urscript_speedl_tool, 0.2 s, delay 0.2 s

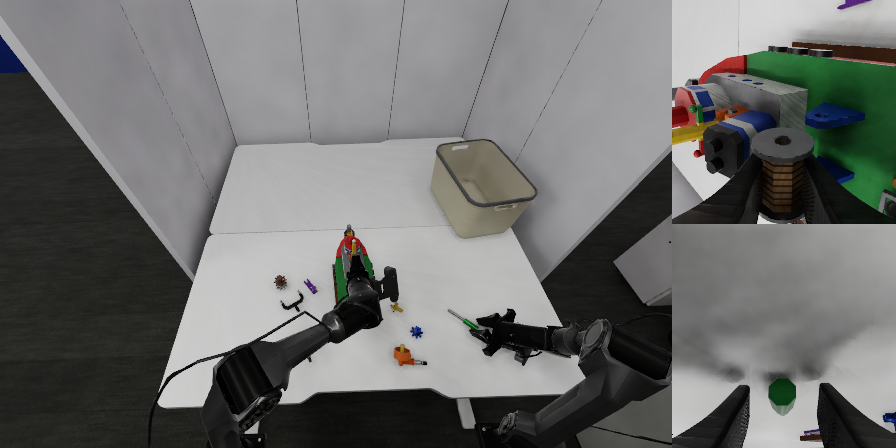R 407 908 349, -49 75 45, -69 -1 -73, 40. L 38 728 419, -4 70 72, 9 72 -69, 22. Camera 929, -2 76 65, 100 3 0

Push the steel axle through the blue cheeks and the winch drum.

speedl(in_tool([-0.001, 0.000, 0.003, 0.00, 0.00, 0.00]), a=5) # right
rq_move(151) # right
speedl(in_tool([0.000, 0.000, 0.000, 0.00, 0.00, 0.00]), a=5) # left
rq_move(255) # left
